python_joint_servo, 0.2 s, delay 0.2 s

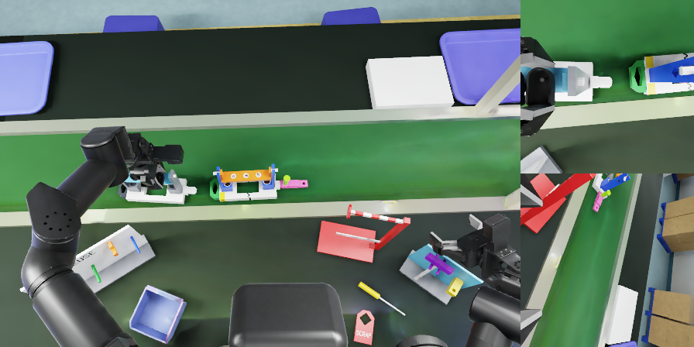R joints 23 -20 -42 -133 1 54 65, 354 -427 252, 75 33 -57, 40 -92 -1, 107. L joints -88 45 -122 -63 29 6 -58, 522 347 133, -4 -16 -99, -100 4 3, 45. Camera 76 23 1252, 38 2 -92, 1 -100 -2
right.servo_j([0.397, -0.345, -0.734, -2.328, 0.012, 0.949, 1.141])
right.gripper.move(0.107)
left.servo_j([-1.539, 0.779, -2.132, -1.100, 0.514, 0.097, -1.011])
left.gripper.move(0.045)

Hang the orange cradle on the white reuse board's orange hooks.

left.servo_j([-1.545, 0.784, -2.133, -1.114, 0.514, 0.105, -1.009])
left.gripper.move(0.060)
